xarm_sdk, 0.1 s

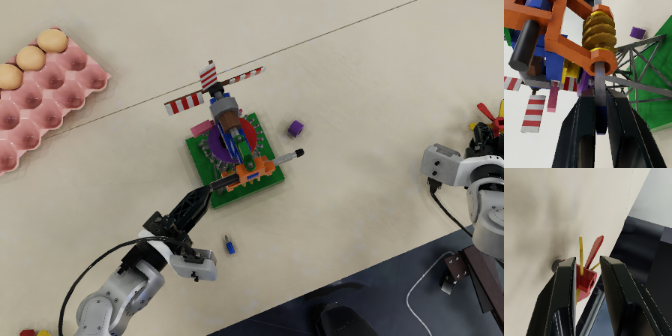R 290 -382 46, 73 -46 -51, 51 -13 85, 17. L 324 58 111, 52 -85 -11, -25 -3 -97, 8. Camera 141 53 829, 26 -9 -96, -33 -94 0
right.set_servo_cartesian([290.0, -381.7, 46.3, 121.1, 8.2, 62.6])
right.set_gripper_position(182)
left.set_servo_cartesian([323.9, 58.2, 111.0, -96.4, -13.0, -146.8])
left.set_gripper_position(82)

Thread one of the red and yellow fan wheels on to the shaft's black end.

right.set_servo_cartesian([288.9, -380.9, 42.2, 121.5, 8.2, 63.0])
right.set_gripper_position(171)
left.set_servo_cartesian([324.0, 58.2, 111.1, -96.3, -13.0, -146.9])
left.set_gripper_position(0)
